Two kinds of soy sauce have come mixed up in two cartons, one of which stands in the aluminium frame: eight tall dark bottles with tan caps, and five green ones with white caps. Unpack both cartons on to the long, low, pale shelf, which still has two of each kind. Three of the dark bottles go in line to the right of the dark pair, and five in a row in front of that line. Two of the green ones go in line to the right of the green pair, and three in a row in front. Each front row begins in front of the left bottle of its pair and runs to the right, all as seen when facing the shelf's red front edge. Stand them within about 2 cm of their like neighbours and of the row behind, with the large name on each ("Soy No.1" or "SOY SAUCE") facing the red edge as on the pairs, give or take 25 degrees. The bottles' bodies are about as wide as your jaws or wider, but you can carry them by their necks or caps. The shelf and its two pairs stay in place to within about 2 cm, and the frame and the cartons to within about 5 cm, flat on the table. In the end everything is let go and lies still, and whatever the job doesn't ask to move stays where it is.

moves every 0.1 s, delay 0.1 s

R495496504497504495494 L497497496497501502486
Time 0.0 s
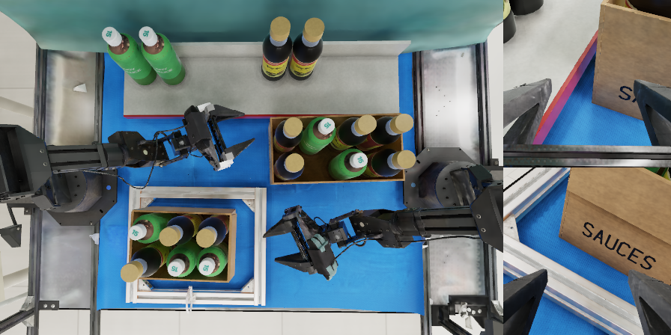C586 R505694213413535466457479588061 L493690285588532534538493408061

R491492508495508490494 L495493493494501505486
R483481512493512488500 L492484487491502507492
R477471514492514488500 L489478483489502508500
R474464519491515487500 L485474478487502510500
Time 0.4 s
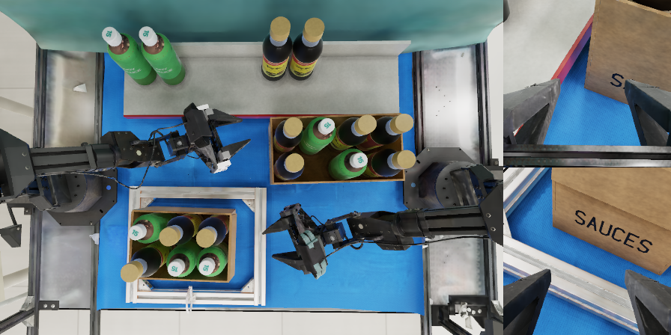C586 R503694215416546473464489593055 L491689282586542530538487409047

R473459523492515486500 L482472475486502512500
R474454527493515486500 L478470471486501513500
R475450529494515486500 L478466471488500513500
R480448531494516487500 L476462467488499513500
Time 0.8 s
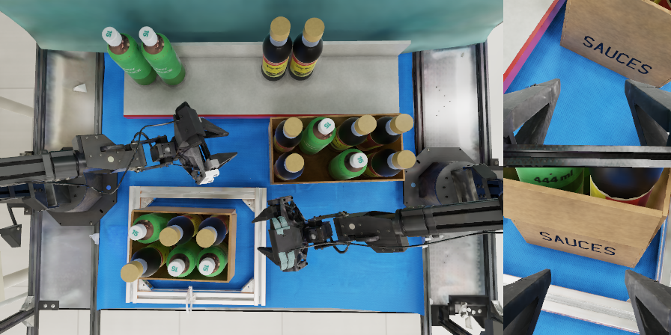C586 R496684223423562483481503598055 L483682273577561519541476412047

R483446533495517487500 L474461466488499514500
R490444537496517488500 L471461464489498515500
R495444539497517488500 L470461463489496515500
R501448539497515491500 L472465467492497514500
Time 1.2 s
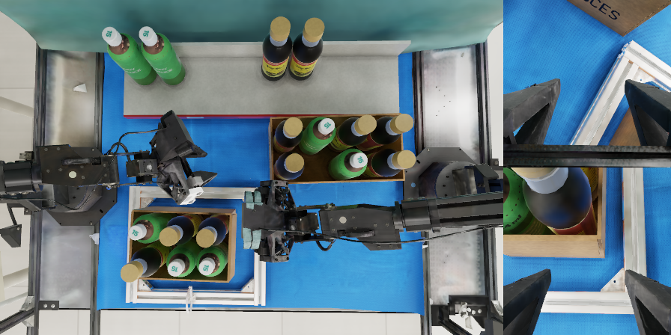C586 R492670236437578496507511599055 L470671258560579509551470420047

R505453535497514493500 L475468472494497513500
R507458532497513494500 L478471476495497511500
R510460531498512494500 L478472476496497511500
R514462533498513494500 L478473476496497511500
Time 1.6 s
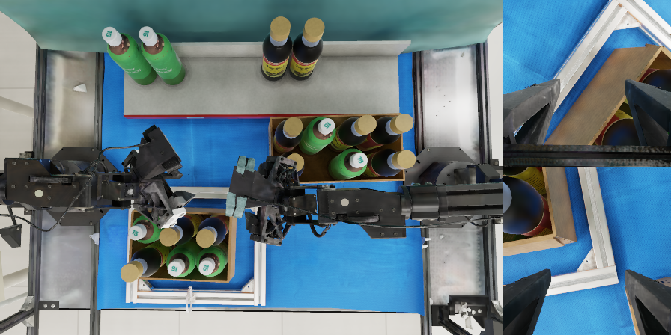C586 R495661245447585502522512597055 L462664249547588505559473424047

R515463533499513495500 L479474477497497511500
R517464534499513496500 L479476478497497511500
R519466534499513495500 L479477477497497512500
R520468533499513495500 L480479479498498511500
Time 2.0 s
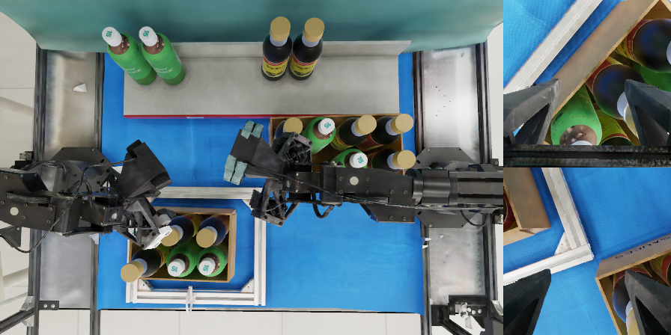C586 R501654256458590507538510592055 L453657241533594502566479428047

R522470532499513494500 L480482478498498512500
R524472533499514494500 L480484478498497513500
R521476529499513495500 L484487481499497511500
R521479527499513494500 L486490483500498511500
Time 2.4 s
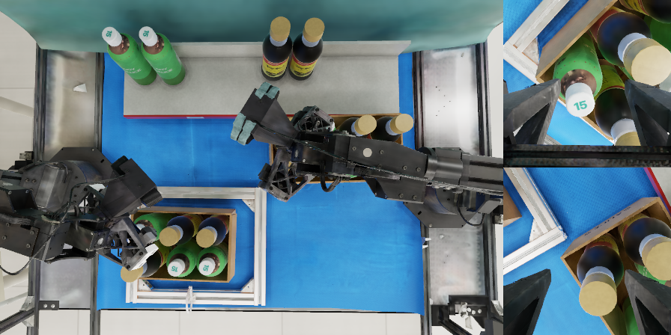C586 R509648268471595511555507583055 L444651232516599501572489432047

R520483525499513494500 L487491484500498510500
R517486522499512494500 L489493486500499509500
R514493519498512494500 L492496488500499507500
R512496516498512494500 L494498491500499507500
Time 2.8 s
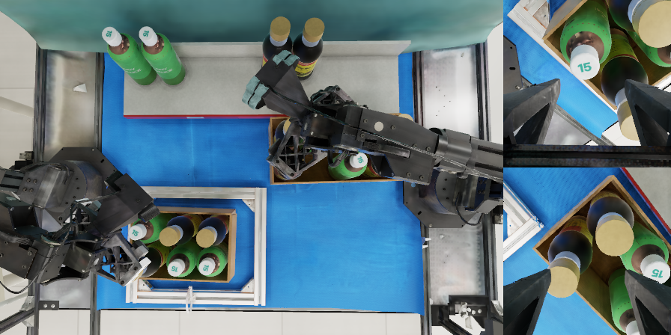C586 R516645274482598512567503574055 L439650227504600501574498433047

R510496514499511494500 L496499493500499505500
R507496511500508496500 L498498495500499504500
R503497507500504499500 L500501497
R500499505 L502503498
